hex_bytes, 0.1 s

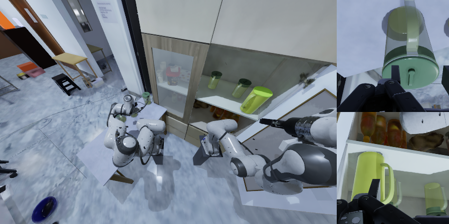R 521 443 280, 18 76 62, -96 0 28, 89. L -428 859 754, -27 86 43, -86 0 -52, 52. Camera 1104, -1 78 63, 100 1 0

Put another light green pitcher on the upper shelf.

8008008008008008000008278088837F38027F26A2
